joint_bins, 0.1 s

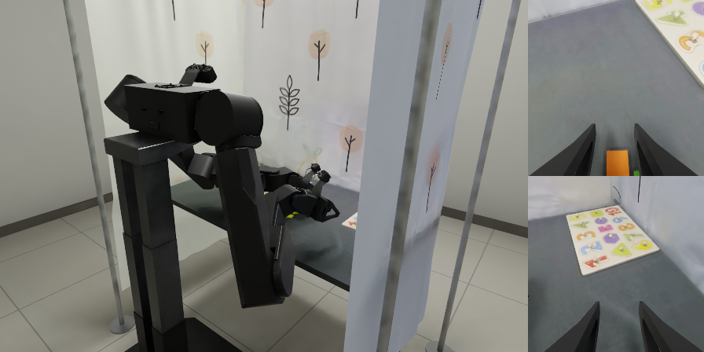R joints 13 25 21 -125 -1 -53 48, 332 -300 114, 82 -34 -45, -39 -92 0, 38. L joints 41 4 -72 71 34 46 -44, 510 -128 46, 71 -25 -66, -37 -93 -5, 38. Camera -559 -776 589, 72 60 -34, 64 -77 0

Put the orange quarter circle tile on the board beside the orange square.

128 128 128 128 128 128 128 98 128 127 127 128 128 128 127 98
